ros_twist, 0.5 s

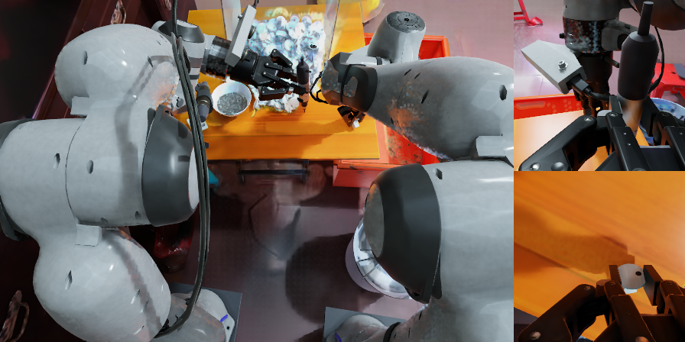R 569 -141 520, 1 6 -100, 54 -84 -5, 30. L 541 14 689, -8 -96 -27, -100 9 0, 26. Camera 65 1 1310, 37 12 -92, 15 -99 -7

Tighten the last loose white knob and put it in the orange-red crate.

right_twist: {linear: {x: -0.023, y: 0.051, z: 0.030}, angular: {x: 0.54, y: -0.32, z: 0.56}}
right_gripper: {position: 0.000}
left_twist: {linear: {x: 0.000, y: 0.000, z: 0.000}, angular: {x: 0.00, y: 0.00, z: 0.00}}
left_gripper: {position: 0.000}
